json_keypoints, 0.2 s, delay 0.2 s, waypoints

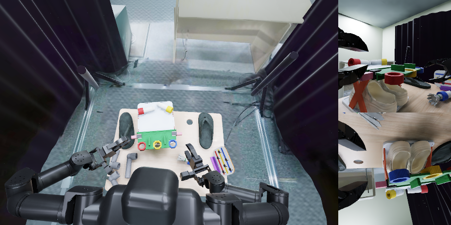R 349 -158 137, 83 43 -36, 39 0 92, 68. L 358 208 218, 61 -79 2, 1 -1 -100, 30. Camera 58 -46 1233, 44 1 -90, 5 -100 1
{"right": {"points": [249.2, -209.0, 179.2, 331.5, -157.5, 96.2, 366.1, -157.6, 176.8]}, "left": {"points": [284.7, 303.4, 215.3, 358.0, 207.9, 192.4, 357.4, 208.6, 242.6]}}

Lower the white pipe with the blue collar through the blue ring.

{"right": {"points": [236.7, -209.2, 187.0, 309.4, -165.5, 91.3, 355.7, -167.2, 166.6]}, "left": {"points": [286.2, 305.3, 216.0, 360.6, 210.6, 192.0, 359.8, 211.0, 243.5]}}
